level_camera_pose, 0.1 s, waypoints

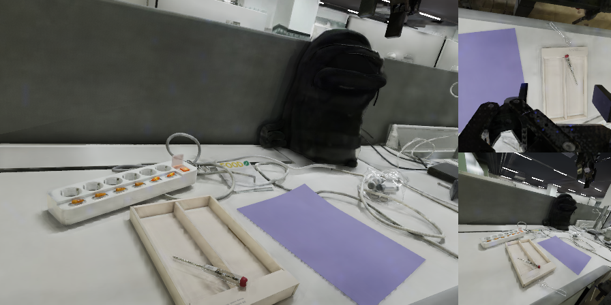R 217 -54 491, -6 95 -31, -85 -21 -48, 72. Camera 371, 6 35 93, 98 -18 0
R554486373494595469415479452072

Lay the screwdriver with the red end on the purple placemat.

R551494367495595471415480452071
